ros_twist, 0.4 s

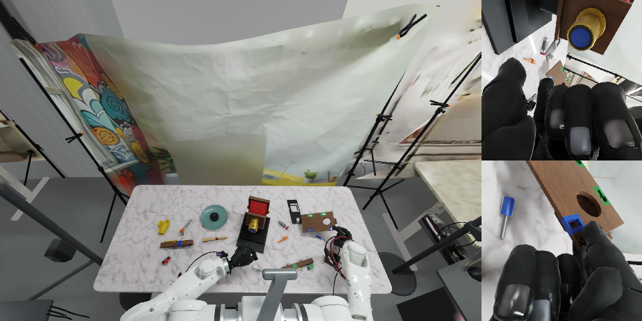R 494 -503 135, 98 19 7, -16 47 87, 4, tips 28 -147 200, 33 -142 182, 12 -122 113, 25 -126 115, 25 -115 98. L 348 18 157, 54 -26 -80, 26 -86 45, 30, tips -16 147 192, -5 177 195, -9 130 109, -4 127 98, 8 126 85. Camera -88 66 1320, 69 -1 -73, -1 -100 1

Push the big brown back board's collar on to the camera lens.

right_twist: {linear: {x: -0.035, y: 0.106, z: 0.043}, angular: {x: -0.24, y: -0.12, z: 0.26}}
right_gripper: {position: 0.000}
right_thumb: {thumb_x: 0.000, thumb_y: 0.000, thumb_z: 0.000}
right_index: {index_x: 0.000, index_y: 0.000, index_z: 0.000}
right_middle: {middle_x: 0.000, middle_y: 0.000, middle_z: 0.000}
right_ring: {ring_x: 0.000, ring_y: 0.000, ring_z: 0.000}
right_little: {little_x: 0.000, little_y: 0.000, little_z: 0.000}
left_twist: {linear: {x: 0.000, y: 0.000, z: 0.000}, angular: {x: 0.00, y: 0.00, z: 0.00}}
left_gripper: {position: 0.030}
left_thumb: {thumb_x: 0.000, thumb_y: 0.000, thumb_z: 0.000}
left_index: {index_x: 0.000, index_y: 0.000, index_z: 0.000}
left_middle: {middle_x: 0.000, middle_y: 0.000, middle_z: 0.000}
left_ring: {ring_x: 0.000, ring_y: 0.000, ring_z: 0.000}
left_little: {little_x: 0.000, little_y: 0.000, little_z: 0.000}
